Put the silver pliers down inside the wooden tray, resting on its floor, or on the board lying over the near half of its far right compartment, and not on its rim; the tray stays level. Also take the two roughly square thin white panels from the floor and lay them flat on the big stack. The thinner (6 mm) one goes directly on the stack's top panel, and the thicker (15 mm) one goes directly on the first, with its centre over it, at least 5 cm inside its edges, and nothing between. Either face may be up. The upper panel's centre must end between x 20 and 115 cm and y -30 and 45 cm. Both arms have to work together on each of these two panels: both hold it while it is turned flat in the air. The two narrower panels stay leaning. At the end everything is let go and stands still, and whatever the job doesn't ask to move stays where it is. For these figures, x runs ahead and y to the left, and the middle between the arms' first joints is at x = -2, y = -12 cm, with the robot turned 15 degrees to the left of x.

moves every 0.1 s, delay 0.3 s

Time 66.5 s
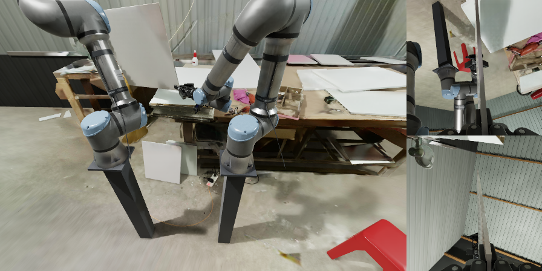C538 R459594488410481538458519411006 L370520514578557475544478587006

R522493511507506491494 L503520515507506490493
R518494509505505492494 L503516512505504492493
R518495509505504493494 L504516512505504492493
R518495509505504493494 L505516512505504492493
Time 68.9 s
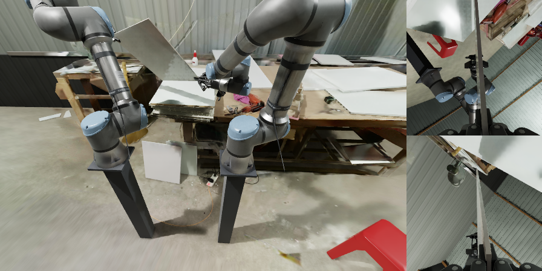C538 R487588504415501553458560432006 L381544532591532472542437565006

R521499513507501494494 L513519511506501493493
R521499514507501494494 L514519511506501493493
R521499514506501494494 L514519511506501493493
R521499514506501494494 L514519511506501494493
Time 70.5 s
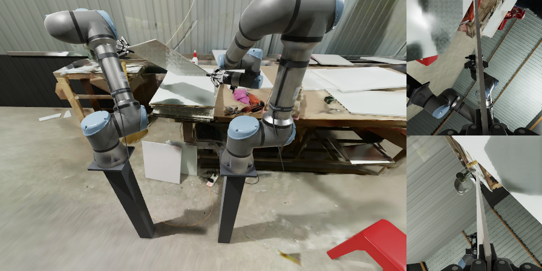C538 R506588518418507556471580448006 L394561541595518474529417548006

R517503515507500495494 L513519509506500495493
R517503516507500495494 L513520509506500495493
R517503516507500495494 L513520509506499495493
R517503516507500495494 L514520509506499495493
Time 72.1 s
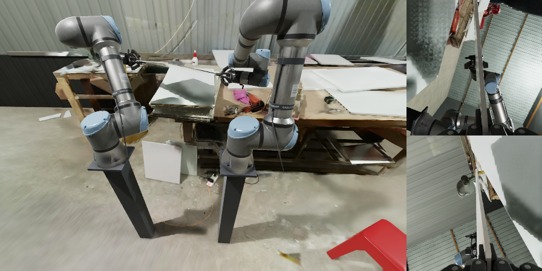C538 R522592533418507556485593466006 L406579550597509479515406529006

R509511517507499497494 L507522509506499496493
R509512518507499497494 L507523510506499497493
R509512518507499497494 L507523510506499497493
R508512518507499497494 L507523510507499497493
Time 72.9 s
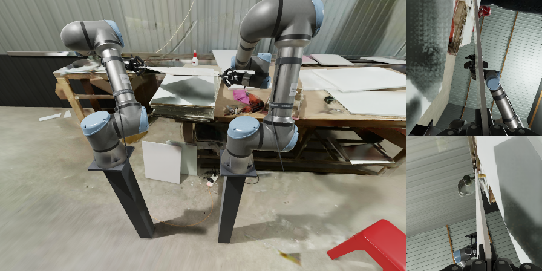C538 R526598541417506555491597476006 L409589555598505482509402519006

R504515516507498498494 L503523508506498498493
R504516516507498498494 L503524508506498498493
R504516516507499498494 L503524509506498498493
R504517517507499498494 L503524509506499498493
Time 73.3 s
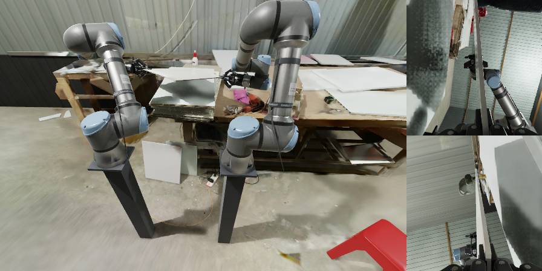C538 R527601544416504554493598481006 L410594557598504483507401514006

R503517517506499499494 L503524509506499498493
R503516516506499499494 L502523508506499498493
R502517515506499499494 L501522508505499499493
R501518514505498499494 L501522507505498499493
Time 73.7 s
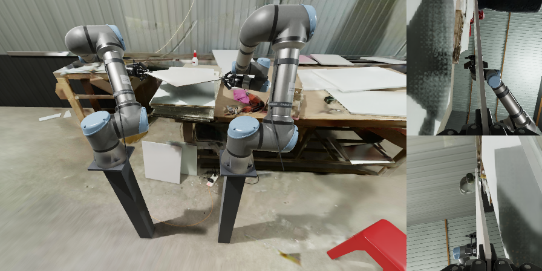C538 R528605549416503553495599487006 L411600559599503485505400509006

R501519513505498499494 L500523507505498499493
R500519513505498499494 L500523507505498499493
R500520513505499499494 L500524506504499499493
R500520513505499499494 L499524506504499499493
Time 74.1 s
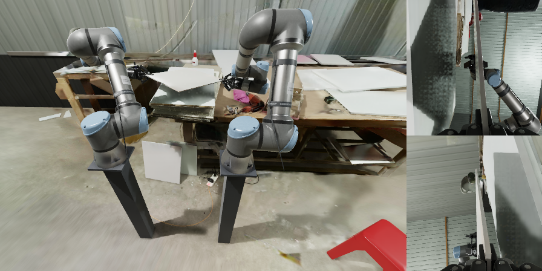C538 R529609552415501553496599491006 L411604561599503486504400504006

R500519512505499499494 L499523506504499499493
R500518512505499499494 L499522506504499499493
R500514509504499500494 L499517505503499500493
R500513508503499500494 L499516504
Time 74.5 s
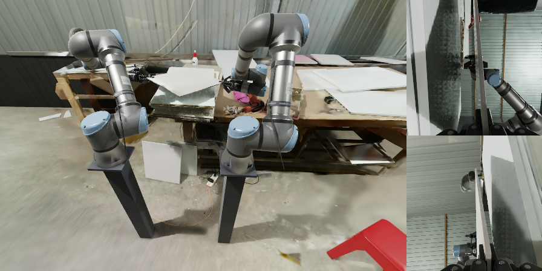C538 R529614555414500552497600495006 L411610562599503487503400500006

R500512506 L499515503502499500493
R499512505 L499515502
R500512505502500500494 L499515502
R499511504 L499514502501499499493
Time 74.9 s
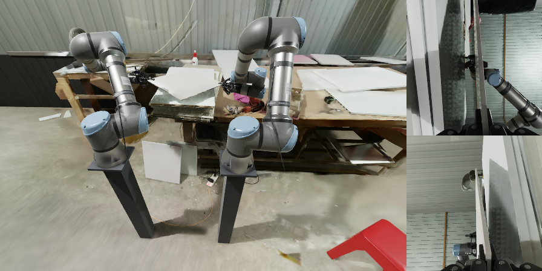C538 R529619557414498551497600498006 L411615563599503488503400497006

R499511504 L499513502
R499509504 L499512501501499500493
R499509504501499500494 L499511501
R500508503 L499510501
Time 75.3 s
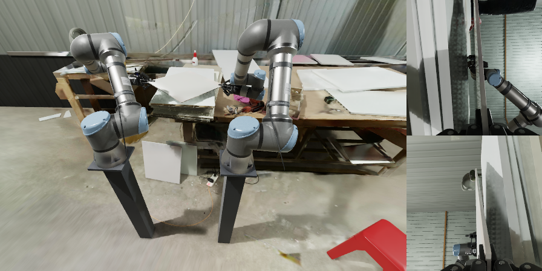C538 R529621558414498550497600499006 L411617564599503488503400496006

R500507503 L499509501
R500506502 L499508501
R500504502501500500494 L500507500500500499493
R500504501 L500507500
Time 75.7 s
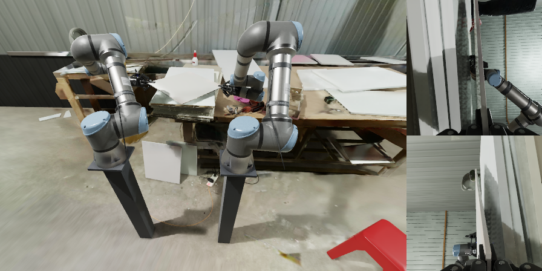C538 R528624559413497550497600500006 L411620564599503489503400495006

R500503501 L500506500
R500504501 L500505500
R500504500 L500505500
R500504500 L500505500
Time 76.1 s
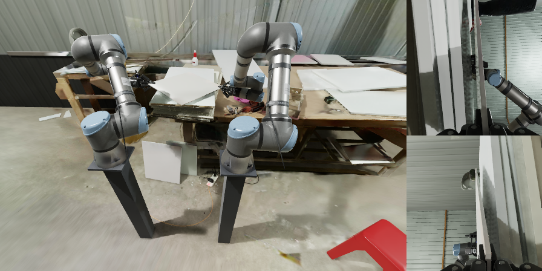C538 R528625560413497550497600501006 L411621564599503489503400495006

R500504500 L500505500
R500504500 L500505500
R500504500 L500505500
R500504500 L500505500
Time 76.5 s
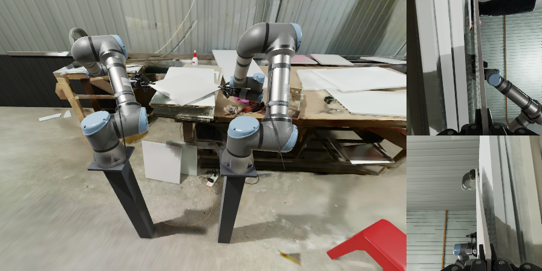C538 R528626560413497550497600501006 L410623565599503489502400495006

R500504500 L500505500
R500504500 L500505500
R500504500 L500505500
R500502500 L500504500
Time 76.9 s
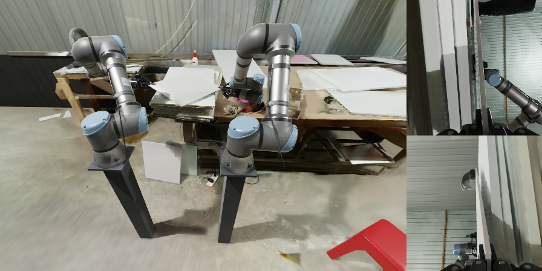C538 R528627560413497550497600501006 L410624565599503489502400495006

L500503500
hold
hold
hold
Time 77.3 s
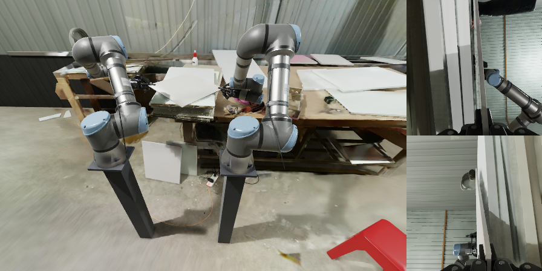C538 R528628560413497550497600501006 L410624565599503489502400495006

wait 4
R500500500501500500520 L500499500501500500520
R500500500501500500520 L500499500501500500520
R500500500501500500520 L500499500501500500520
R500500500500500500520 L500499500501500500520
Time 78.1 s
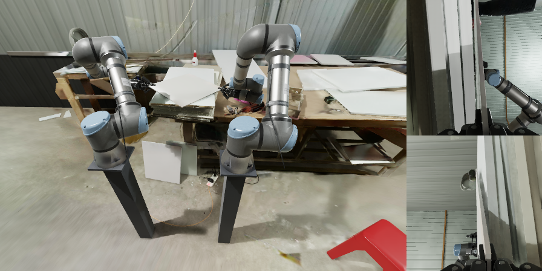C538 R528628560413497550497600501006 L410625565599503489502400495006

R500500500500500500516 L500499500500500500510
hold
hold
hold
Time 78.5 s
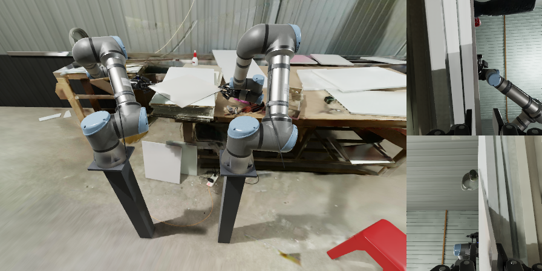C538 R528628560414497550497600502026 L410625565599503489502400494026

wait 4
R506500498 L494500499
R511500496 L488500498
R517500495 L482501497
R521500494 L479501497
R523500493 L477501497
R523500493 L476502497
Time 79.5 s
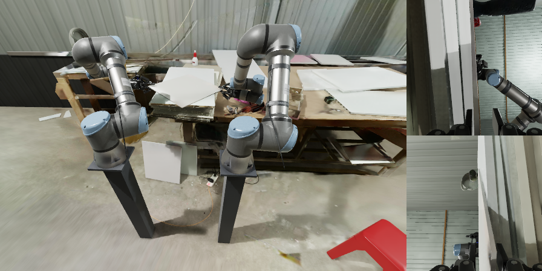C538 R529628560414497550497600501026 L409625565599503489502400495026

R524500493 L476503496
R522500493 L477503496
R530483491500500500506 L469485495500500500505
R538465489500500500506 L461468494500500500505
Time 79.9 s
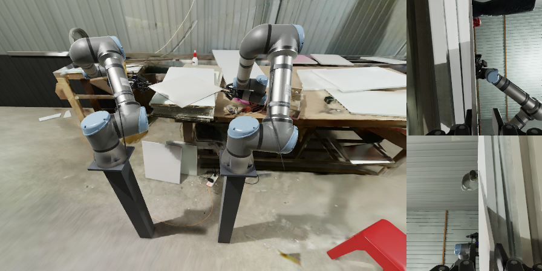C538 R534628558414497550497600501026 L404624564599503489502400494026

R536443490500500500527 L464446495500500500526
R531426491500500500527 L469428496500500500526
R521416494500499500524 L479417497500500500522
R513410496500499500521 L487412498500500500521
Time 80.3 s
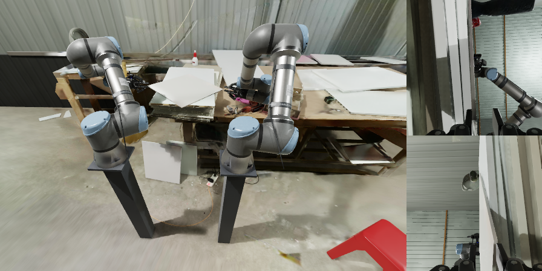C538 R541625556414497550497600501028 L397621563599503489502400495028

R507430497500500500512 L493431498500500500509
R503429498 L496430499
R501427499 L498428499
R501442500 L499443499
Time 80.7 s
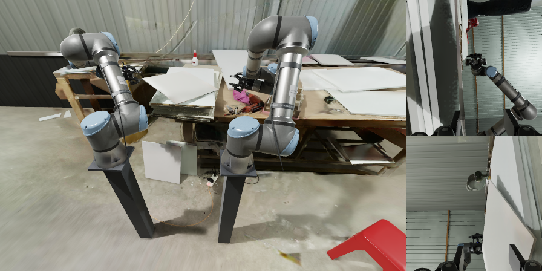C538 R547607554413497550497600501053 L391603563599503489502400495052

R501457500 L500459499
R501475500 L500476499
R500487500 L500488500
R500493500 L500495500
